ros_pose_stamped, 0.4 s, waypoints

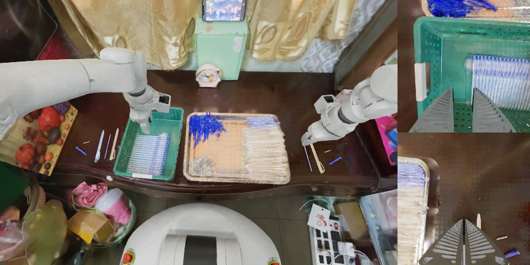R 577 -388 19, 10 2 -100, 13 -99 0, 0. L 607 232 49, 4 11 -99, -100 -2 -4, 43. Camera 241 -4 722, 46 5 -89, 6 -100 -2
right_pose: {position: {x: 0.5773, y: -0.3880, z: 0.0189}, orientation: {x: -0.997, y: -0.064, z: -0.048, w: 0.005}}
right_gripper: {position: 0.0000}
left_pose: {position: {x: 0.6074, y: 0.2323, z: 0.0494}, orientation: {x: -0.714, y: 0.698, z: 0.026, w: 0.053}}
left_gripper: {position: 0.0432}

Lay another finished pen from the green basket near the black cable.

right_pose: {position: {x: 0.5759, y: -0.3896, z: 0.0149}, orientation: {x: -0.997, y: -0.065, z: -0.048, w: 0.005}}
right_gripper: {position: 0.0130}
left_pose: {position: {x: 0.6072, y: 0.2312, z: 0.0491}, orientation: {x: -0.712, y: 0.700, z: 0.025, w: 0.053}}
left_gripper: {position: 0.0452}
